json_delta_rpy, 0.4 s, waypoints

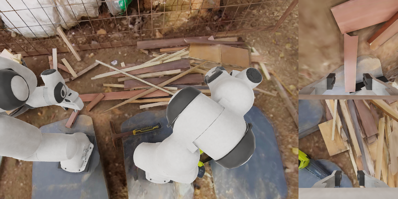R 373 -557 178, -1 -1 -100, 99 -17 -1, 31. L 198 323 75, -50 -11 -86, -11 -98 19, 53. Camera 80 -170 1098, 22 3 -97, 12 -99 0

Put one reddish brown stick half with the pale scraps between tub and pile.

{"right": {"position": {"x": -1.3, "y": 1.2, "z": 2.2}, "rotation": {"roll": 0.1, "pitch": -0.2, "yaw": -0.1}, "grip": 0.41}, "left": {"position": {"x": -10.0, "y": -5.0, "z": -16.2}, "rotation": {"roll": -0.4, "pitch": -0.6, "yaw": -0.5}}}
